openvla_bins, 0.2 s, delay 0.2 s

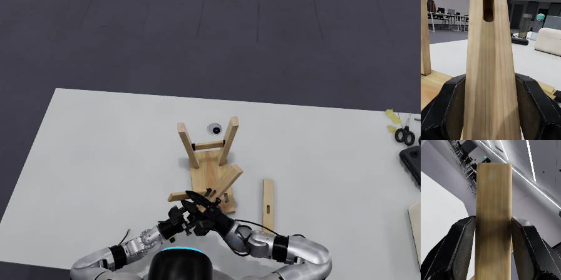R -63 153 832, -81 -58 10, 47 -74 -49, 28. L -24 206 949, 86 -48 19, 50 68 -54, 34. Camera 1043, 0 -49 -87

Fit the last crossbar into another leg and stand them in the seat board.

130 129 131 128 128 128 0 128 128 128 128 128 128 0
